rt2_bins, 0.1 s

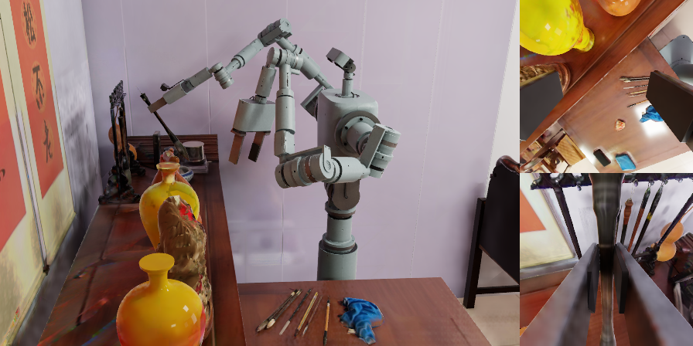R 731 -152 616, 82 -20 -53, -23 -97 1, 13. L 417 404 584, 28 1 -96, -66 -73 -20, 88. Camera 521 1836 1059, -10 -93 -34, -99 11 0

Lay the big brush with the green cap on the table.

0 128 127 126 128 128 128 255 128 128 128 128 128 128 1
